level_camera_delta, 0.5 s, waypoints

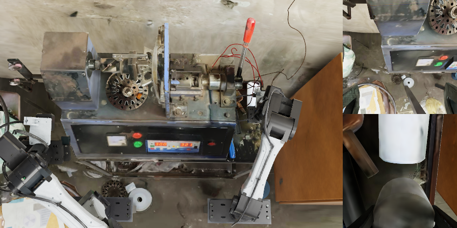R 357 1582 376, 1 99 16, 100 -1 -2, 53. L -331 1068 188, 2 83 55, 100 -2 -1, 83. Camera 1342, 0 97 24, 100 0 0

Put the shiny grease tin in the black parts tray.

R502544502502502502459 L500500500500500500501
